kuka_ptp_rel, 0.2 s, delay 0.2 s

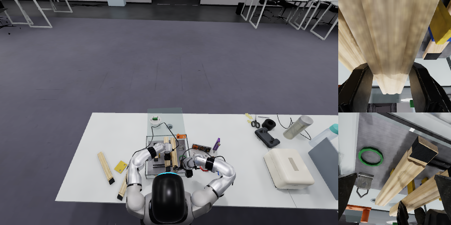R joints -76 -69 72 -29 -33 -40 59, 245 -92 108, 32 14 -94, -39 92 0, 79. L joints -86 20 -82 29 33 -25 -65, 369 -2 84, 44 1 -90, -4 100 0, 34. Camera -108 13 1027, 65 -3 -76, -3 -100 2

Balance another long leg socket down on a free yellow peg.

R: GRIP(80.2)
L: PTP_REL {A1 0.16, A2 0.13, A3 -0.11, A4 0.30, A5 0.45, A6 -0.27, A7 0.93}
L: GRIP(0.0)
